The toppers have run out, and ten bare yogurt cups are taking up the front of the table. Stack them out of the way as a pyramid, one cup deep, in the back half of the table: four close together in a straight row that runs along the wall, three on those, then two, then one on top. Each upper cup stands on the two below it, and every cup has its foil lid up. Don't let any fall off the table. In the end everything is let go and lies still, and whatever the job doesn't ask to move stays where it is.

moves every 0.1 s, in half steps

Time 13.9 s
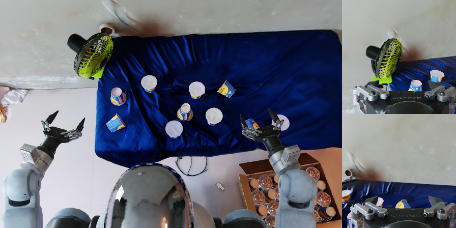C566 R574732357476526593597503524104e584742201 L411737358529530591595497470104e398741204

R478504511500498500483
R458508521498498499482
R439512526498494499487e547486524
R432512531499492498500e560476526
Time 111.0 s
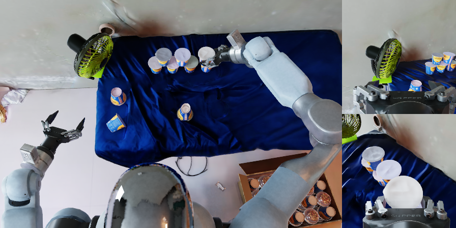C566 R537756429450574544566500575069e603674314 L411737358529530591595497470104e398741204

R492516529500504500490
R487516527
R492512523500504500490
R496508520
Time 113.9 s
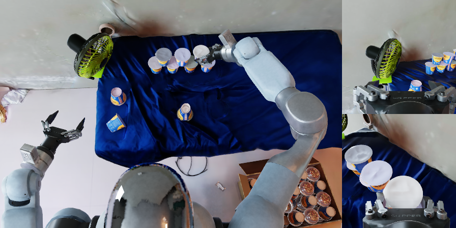C566 R533766438452574547569499572069e594679322 L411737358529530591595497470104e398741204

R498518499
R498514499
R498508499
R498506499
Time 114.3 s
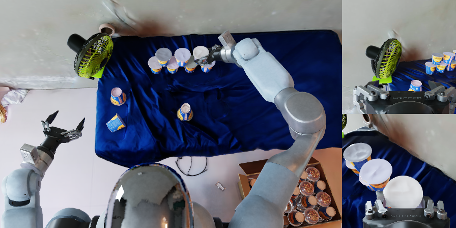C566 R533768439452574547569499572069e594679322 L411737358529530591595497470104e398741204

R498506499
R499504498
hold
hold
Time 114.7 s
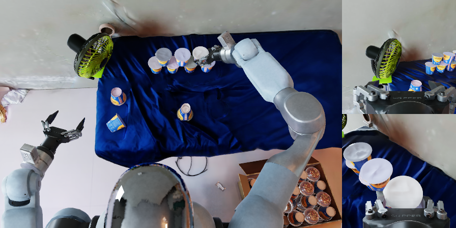C566 R533768438452574546569500572069e593680323 L411737358529530591595497470104e398741204

R499500498500500500515
R499500498500500500515
R499500498500500500512
hold
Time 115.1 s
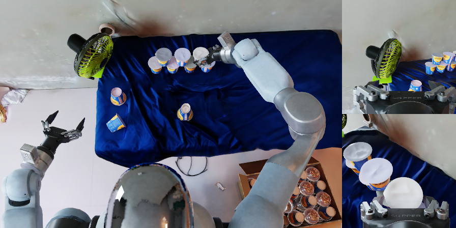C566 R533768438452574546569500572082e594679322 L411737358529530591595497470104e398741204

hold
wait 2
R512482490
R522466481
R533442471502502501500
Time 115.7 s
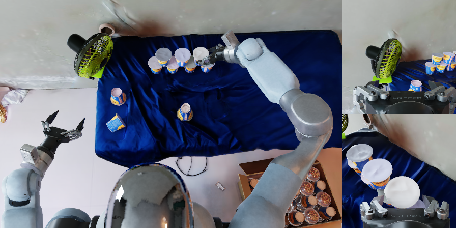C566 R536763436452574547570500572082e598677319 L411737358529530591595497470104e398741204

R533432463503500503500
R516454447506502507500
R497480434511504507500
R482498426508502506500
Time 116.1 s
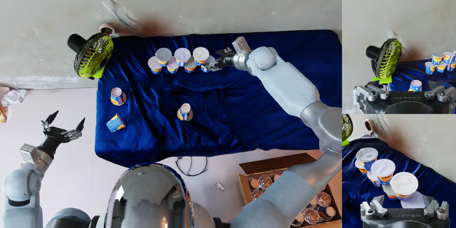C566 R541756426452569553573498569082e611674307 L411737358529530591595497470104e398741204

R475502428509502508500
R473506429514504511500
R477518430512504511500e541532442
R472524427510504512500e535536444
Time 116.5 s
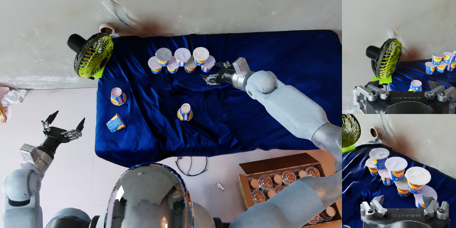C566 R539757413450560562576496565082e620678294 L411737358529530591595497470104e398741204

R473522429514506513500
R476522434512504511500
R478526433510504512500
R482524430514506513500
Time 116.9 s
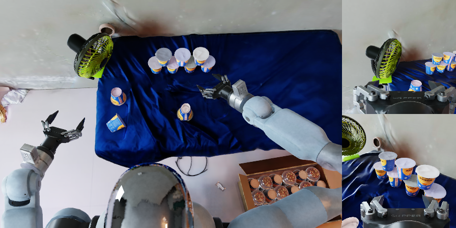C566 R535759402449548571580496560082e625683285 L411737358529530591595497470104e398741204

R483530434509506510500
R481530435509506510500
R480524433514506513500
R483534434509504510500e507530475
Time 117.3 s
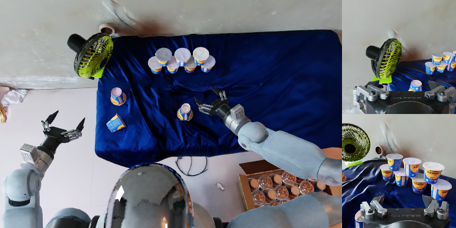C566 R532764390449536578583496556082e627687279 L411737358529530591595497470104e398741204

R483534436509504510500e504532480
R486526437514506513500
R486532437510506512500
R483536436507504510500
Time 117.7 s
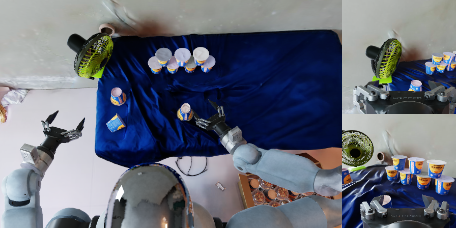C566 R530768378451523584586498551082e627693277 L411737358529530591595497470104e398741204

R480532439509504510500
R483536442507504508500
R486528458e497532490
R489528476501500502500e495534491
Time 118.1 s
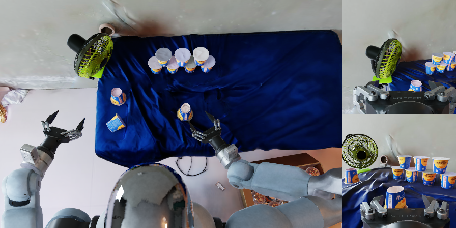C566 R527773369451517586587500549082e625699277 L411737358529530591595497470104e398741204

R488524487505502503500
R486526489
R489524491501500502500
R493518492503500503500
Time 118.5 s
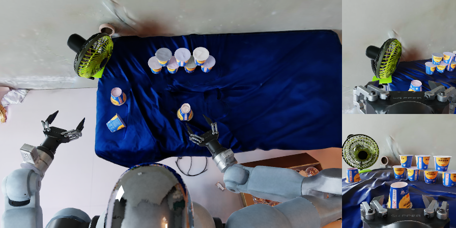C566 R525776367452513587587500548082e624704278 L411737358529530591595497470104e398741204

R493518492e495528491
R493520492500502500500e496528487
R494516493
R491514492502500501500
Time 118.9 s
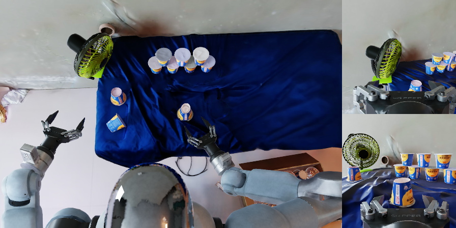C566 R523779366453512587588501548082e623709277 L411737358529530591595497470104e398741204

R495508497
R499508498
R500502500e501508489
Re501508489
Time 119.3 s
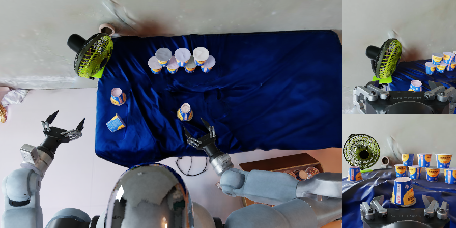C566 R523780366453511587588501548082e622710277 L411737358529530591595497470104e398741204

hold
hold
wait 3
R488504524500500500505
R477508542500500500505
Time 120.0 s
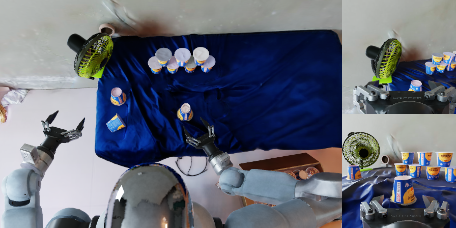C566 R521781368452512587588501548084e621712277 L411737358529530591595497470104e398741204

R475500549
R488500529e493518498
R490500524e495520491
R490506522
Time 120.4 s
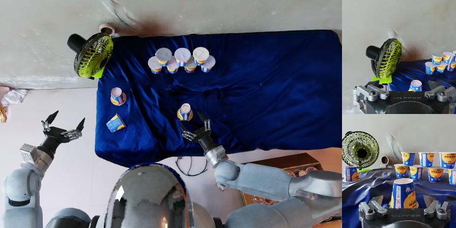C566 R518782374452511587588500548086e619716279 L411737358529530591595497470104e398741204

R488502524
R491500519
R492498517
R492498517e496514493
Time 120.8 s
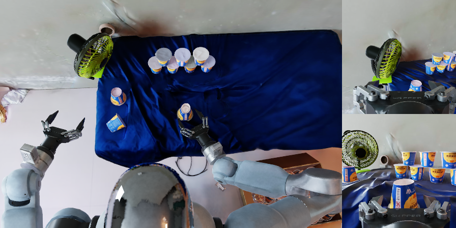C566 R516782378452512587588500548086e617718281 L411737358529530591595497470104e398741204

R492500517e495516491
R494502514
R493502511
R495500506
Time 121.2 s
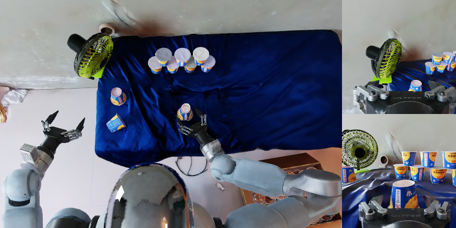C566 R515783380452511587588500548086e616720280 L411737358529530591595497470104e398741204

hold
hold
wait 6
R500500500500500500460
R500500500500500500460
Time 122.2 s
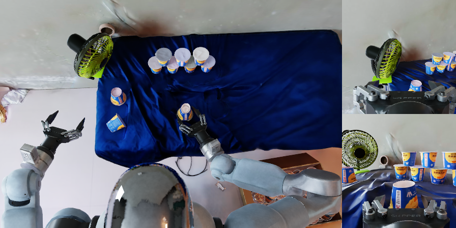C566 R515782380452511587588501548067e616720281 L411737358529530591595497470104e398741204

R500500500500500500460
R500500500500500500470
R500500500500500500473
R500500500500500500473
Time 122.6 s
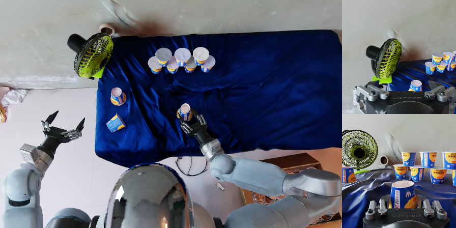C566 R515782381452511587588500548056e616720281 L411737358529530591595497470104e398741204

R500500500500500500472
R500476500
R500452500
R498432501503498489490
R496430499505496476490
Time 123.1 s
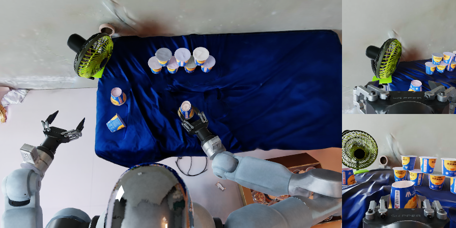C566 R516775381453515587587494548056e619715279 L411737358529530591595497470104e398741204

R495432504508494471490e521466486
R494440508509492468490e515472487
R498450515509492468490
R497456520509492466490
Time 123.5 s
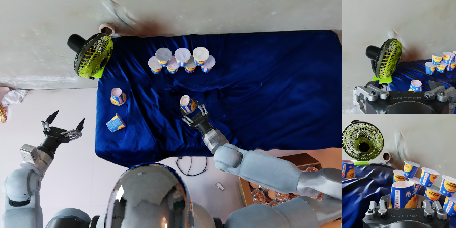C566 R516766383454523586580470551056e622708278 L411737358529530591595497470104e398741204

R499458523511492466490
R499460523513492467490
R501468525511492467490
R502472522511490466490
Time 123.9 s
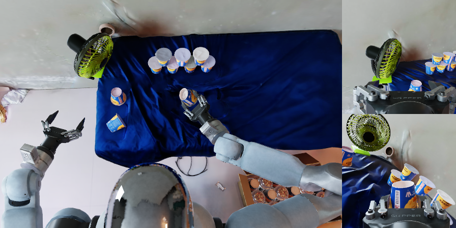C566 R517760388455529585566446553056e623704281 L411737358529530591595497470104e398741204

R502472522513490465490
R502476520511490467490e500492506
R499478519511490467490e498496509
R500476523513492467490
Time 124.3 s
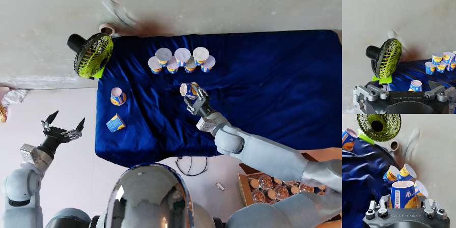C566 R518756393458533584546427551056e623701283 L411737358529530591595497470104e398741204

R499476523513490467490
R500478521514490469490
R505482524515492466490
R502484522513490467490
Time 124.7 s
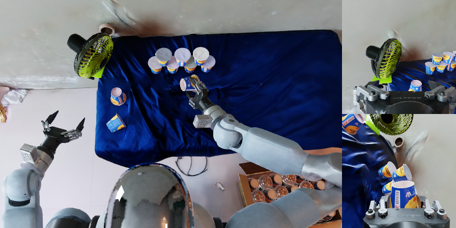C566 R518753397460535585522414546056e622698287 L411737358529530591595497470104e398741204

R502482522513490467490
R505482524515492466490
R502484522516492468490
R502486522516492468490
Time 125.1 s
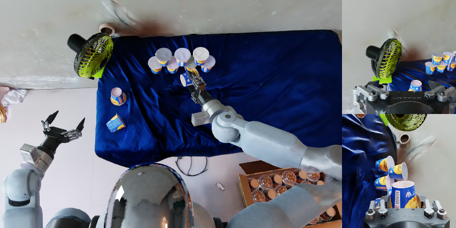C566 R519749402463535586497407536056e620694291 L411737358529530591595497470104e398741204

R505486524515492466490
R503486524515492466490
R505484524518494468490e492496515
R505486524518494468490e491500513
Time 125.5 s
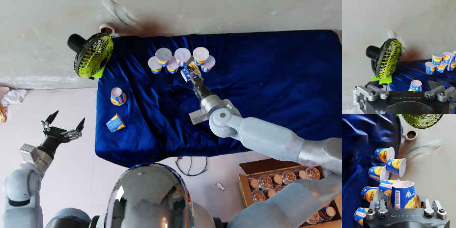C566 R520746407467533589472407524056e618691296 L411737358529530591595497470104e398741204

R504490522516494468490
R505488524516494468490
R505488526518496468490
R505488526519496467490e487502519
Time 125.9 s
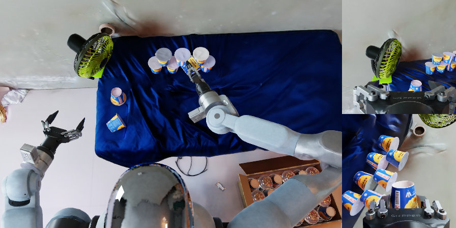C566 R521743412471529591449415511056e616688300 L411737358529530591595497470104e398741204

R503490524518498468490e488510516
R505494524516500468490
R503490524518498468490
R506490527519500467490e486510517
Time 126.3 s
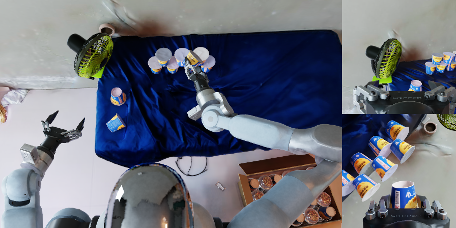C566 R522741418477522595429429499056e612688305 L411737358529530591595497470104e398741204

R507490529519502467490e486522515
R505498526516502470490
R506496527518502470490
R507494529518504470490e480520518
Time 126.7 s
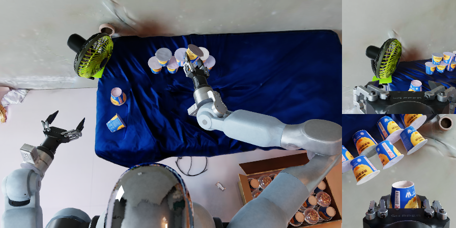C566 R523738423482513598415449492056e608690310 L411737358529530591595497470104e398741204

R507494531518504468490e481532514
R510502533518506470490
R508504535518508470490
R506508536518508468490e470536519
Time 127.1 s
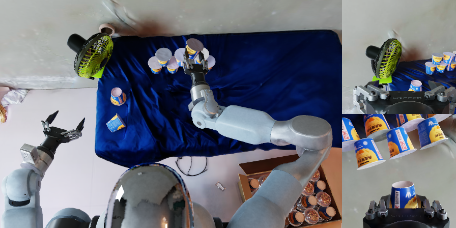C566 R524737430488503599405471490056e602695314 L411737358529530591595497470104e398741204

R507508538518508470490e470552513
R512522534514510475490
R507520525509508483490
R505518517509506487490e485542498
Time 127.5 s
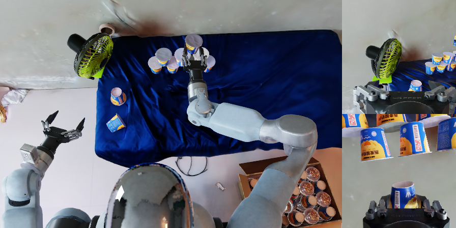C566 R525739436493494600401488493056e596702317 L411737358529530591595497470104e398741204

R504520513507504488490e490552488
R509524510502504491490
R507514510504504493490
R503510510504504493490e488534495
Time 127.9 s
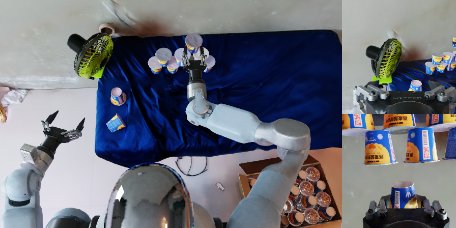C566 R525741439495491599400496495056e594708316 L411737358529530591595497470104e398741204

R500518508504502493490e489540491
R505518509505504494490
R504512505503504495490
R501504502
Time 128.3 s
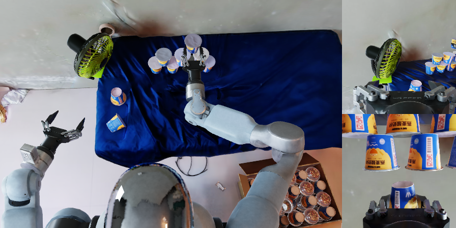C566 R526743440497488599400499497056e592713316 L411737358529530591595497470104e398741204

Re502514491
Re503514491
R501504498
hold
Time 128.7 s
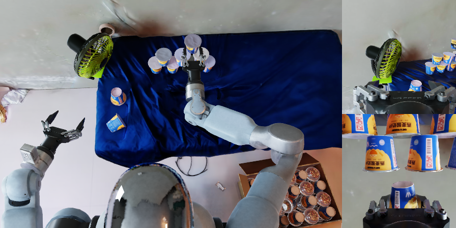C566 R525744440497488599400500497056e592715315 L411737358529530591595497470104e398741204

hold
R502512499
R502522499
R500524500
R498520499e497530484
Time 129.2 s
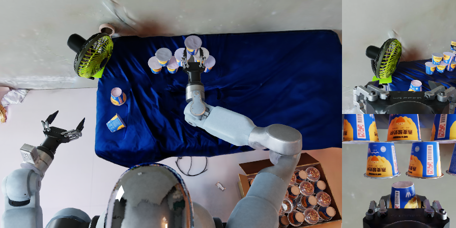C566 R526747440497488599400500497056e591717315 L411737358529530591595497470104e398741204

R499518498e500534479
R504522499
R502516499
R499514498
